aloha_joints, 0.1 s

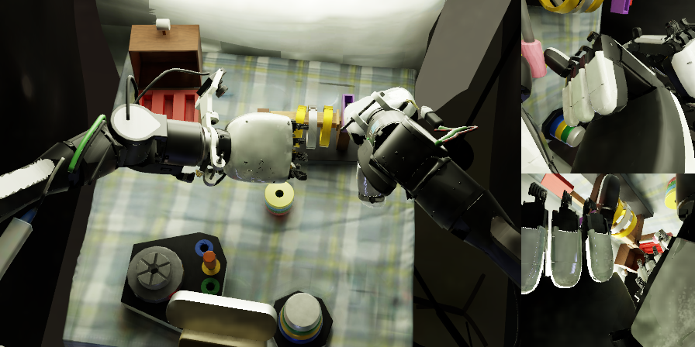R joints 4 -62 57 -36 -57 -28, 439 -174 133, -25 32 -92, -96 2 27, 52, tips 41 111 69, 45 35 75, 27 75 4, 41 71 -10, 53 70 -27. L joints 19 -75 77 97 -35 13, 476 -14 90, 20 -10 -97, 4 -99 11, 14, tips 20 -91 80, 20 -50 80, 19 -74 17, 37 -73 8, 51 -74 -6. Camera 11 -50 1016, 43 4 -90, 8 -100 0
[0.325, -1.316, 1.341, 1.686, -0.613, 0.231, 0.15, 0.020, -0.091, 0.080, 0.020, -0.050, 0.080, 0.019, -0.074, 0.017, 0.037, -0.073, 0.008, 0.051, -0.074, -0.006, 0.077, -1.075, 0.992, -0.621, -0.994, -0.487, 0.55, 0.041, 0.111, 0.069, 0.045, 0.035, 0.075, 0.027, 0.075, 0.004, 0.041, 0.071, -0.010, 0.053, 0.070, -0.027]

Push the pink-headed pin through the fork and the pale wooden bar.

[0.329, -1.311, 1.327, 1.698, -0.585, 0.244, 0.00, 0.020, -0.091, 0.080, 0.020, -0.050, 0.080, 0.019, -0.074, 0.017, 0.037, -0.073, 0.008, 0.051, -0.074, -0.006, 0.077, -1.075, 0.992, -0.621, -0.994, -0.487, 0.61, 0.041, 0.111, 0.069, 0.045, 0.035, 0.075, 0.027, 0.075, 0.004, 0.041, 0.071, -0.010, 0.053, 0.070, -0.027]
